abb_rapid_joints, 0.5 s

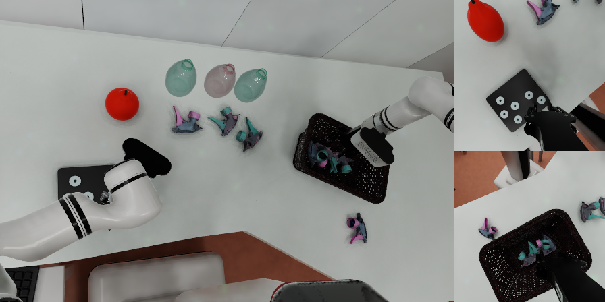R joints 66 66 -13 39 144 -59 39, 367 -416 108, -5 -1 -100, 77 63 -5, 40. L joints -35 -99 -44 -97 -46 85 151, 235 169 42, 0 0 -100, -58 -82 0, 33. Camera 158 207 861, 24 -35 -91, -10 -94 34
T_ROB_R: MoveAbsJ [65.9,66.5,-13.1,39.4,143.7,-58.5,39.5], vmax, fine, tool0;
T_ROB_R: g_MoveTo 40.4;
T_ROB_L: MoveAbsJ [-35.2,-98.8,-44.3,-97.1,-45.5,85.2,150.9], vmax, fine, tool0;
T_ROB_L: g_MoveTo 32.5;

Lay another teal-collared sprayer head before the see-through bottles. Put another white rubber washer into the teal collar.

T_ROB_R: MoveAbsJ [63.4,72.1,-14.0,38.3,142.6,-53.8,40.4], vmax, fine, tool0;
T_ROB_R: g_MoveTo 40.9;
T_ROB_L: MoveAbsJ [-35.1,-101.9,-42.5,-90.0,-43.7,80.5,153.3], vmax, fine, tool0;
T_ROB_L: g_MoveTo 32.2;
